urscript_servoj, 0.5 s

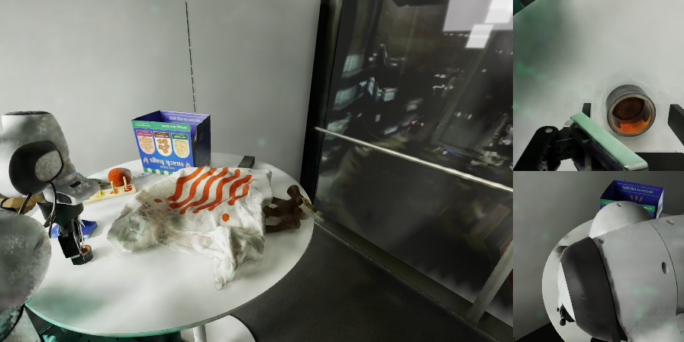R joints 22 -11 24 -171 12 162 68, 235 214 28, 0 2 -100, 57 82 1, 75. Camera -23 -373 497, 82 36 -44, 41 -91 2
servoj([0.3758, -0.1861, 0.4192, -2.9867, 0.2170, 2.8209, 1.1913])
rq_move(37)

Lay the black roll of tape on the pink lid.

servoj([0.3356, -0.1446, 0.4437, -2.9769, 0.1590, 2.8466, 1.2458])
rq_move(38)
